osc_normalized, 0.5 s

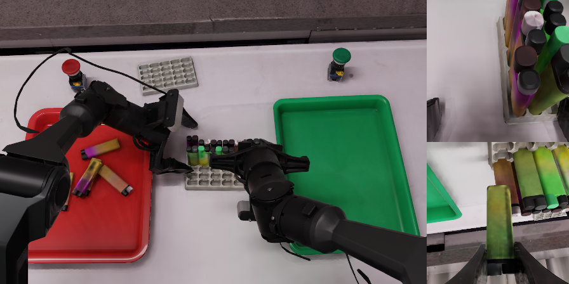R 340 -89 125, 73 2 -68, 7 99 10, 22. L 398 27 21, -12 -71 -70, -99 13 4, 100. Camera -2 0 871, 43 -2 -90, -6 -100 0

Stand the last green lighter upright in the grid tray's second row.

[0.000, 0.023, -0.135, -0.002, -0.057, -0.049, 0.78, 0.000, 0.000, 0.000, 0.000, 0.000, 0.000, -1.00]
